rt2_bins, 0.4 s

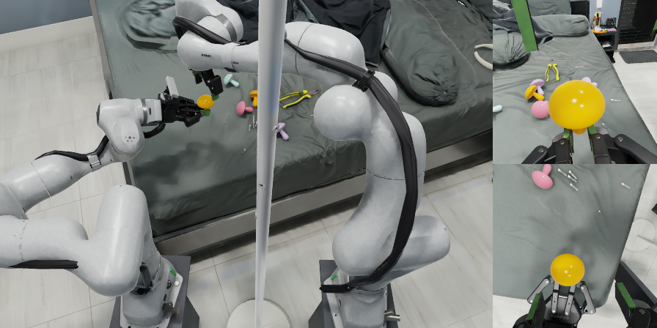R 522 159 297, 2 -1 -100, -77 -64 -1, 87. L 530 177 194, 36 -87 -33, -91 -40 6, 21. Camera -313 -7 1138, 55 3 -83, 4 -100 -1

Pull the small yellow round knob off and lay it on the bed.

0 131 137 124 130 131 122 1 126 129 128 127 123 121 254
